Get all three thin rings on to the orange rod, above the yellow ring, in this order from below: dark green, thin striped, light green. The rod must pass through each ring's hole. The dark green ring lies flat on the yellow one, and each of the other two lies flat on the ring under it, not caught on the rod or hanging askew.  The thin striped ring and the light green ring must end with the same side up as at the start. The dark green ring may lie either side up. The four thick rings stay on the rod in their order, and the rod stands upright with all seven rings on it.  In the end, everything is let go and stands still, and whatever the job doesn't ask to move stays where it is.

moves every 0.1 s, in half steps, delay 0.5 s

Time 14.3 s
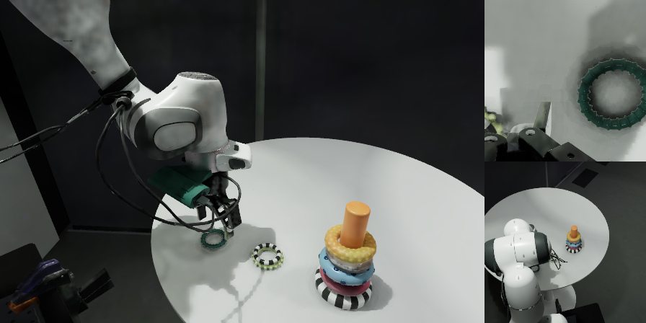C529 R480616381501600500430501571088e414466336

R501510503
R501506503
hold
hold
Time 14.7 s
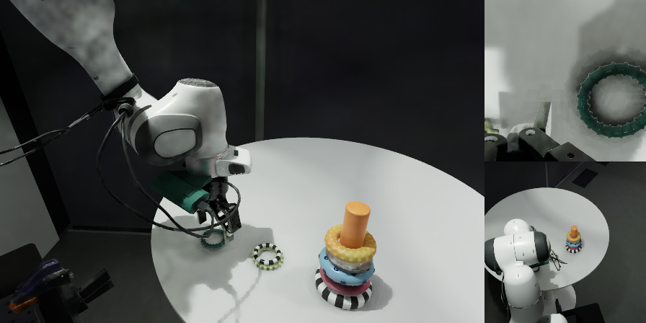C529 R480619381501600500430501571088e415468338

hold
R497504503
R492508503
R490514503
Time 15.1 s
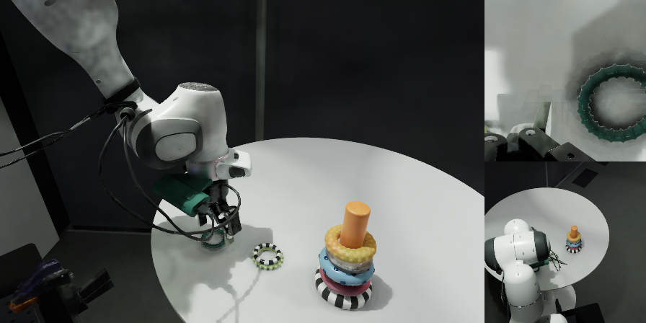C529 R480620381501600500430501571088e416469338

R493512502
R497512501500500500460
R499510502500500500460
R502508501500500500460
R502504501500500500467
R500500500500500500476
R498502499500500500483
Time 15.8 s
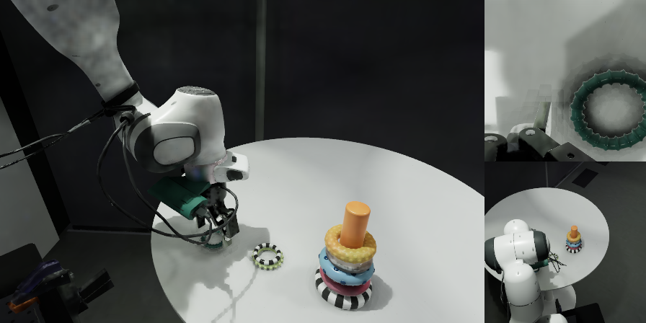C529 R478622381501600500430501571087e417470339

R498502499500500500483
R500482500500500500483
R500462500
R503426497
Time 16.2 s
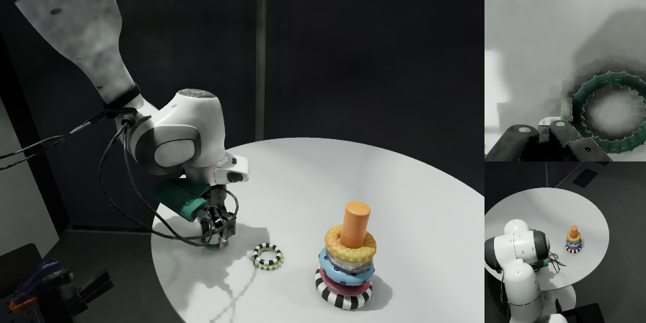C529 R479623381501600500430501571060e417470340

R505406491
R518394486
R529392481
R549400472
R562408466
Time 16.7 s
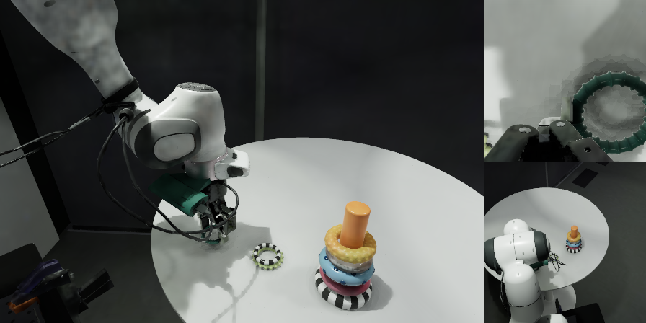C529 R479618382501600501430500571060e415468337

R578424459
R584434459
R574452464
R563468470
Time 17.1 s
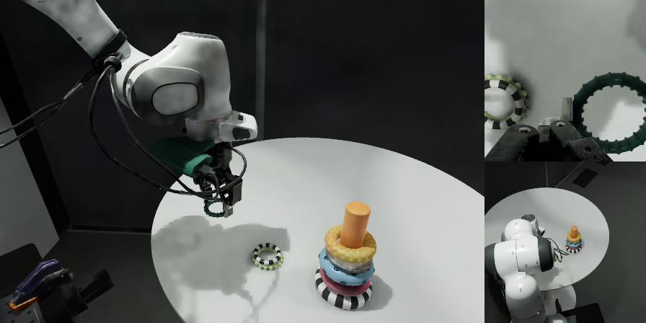C529 R484597379501600501430500571060e407460327

R557480474
R562480472
R563482470
R562484472
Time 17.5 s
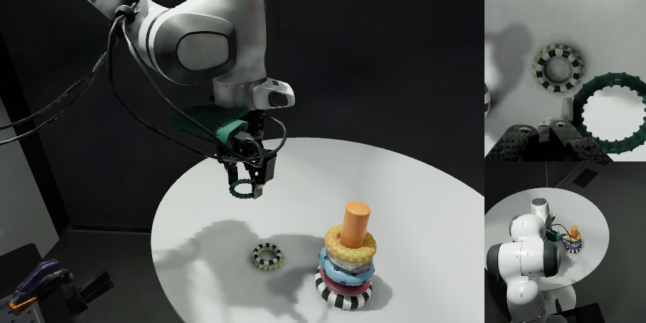C529 R500581371501600500430501571060e406458322

R562488472
R564488471
R563490468
R563492470
